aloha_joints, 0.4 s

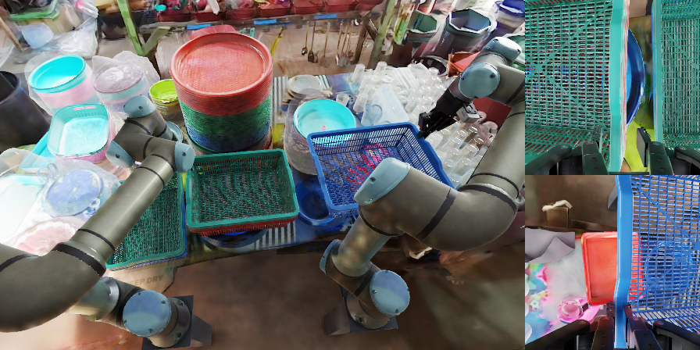R joints 45 -87 79 -73 -82 -49, 452 -558 1001, -1 23 -97, -7 97 23, 11. L joints 69 -95 107 -107 -99 -25, 471 270 886, 3 -16 -99, -7 98 -17, 40. Camera -148 14 1702, 57 -3 -82, -7 -100 -2
[1.204, -1.665, 1.867, -1.875, -1.723, -0.430, 0.45, 0.779, -1.519, 1.371, -1.267, -1.426, -0.855, 0.12]

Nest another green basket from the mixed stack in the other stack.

[1.194, -1.653, 1.901, -1.918, -1.715, -0.431, 0.00, 0.779, -1.519, 1.371, -1.267, -1.426, -0.855, 0.00]
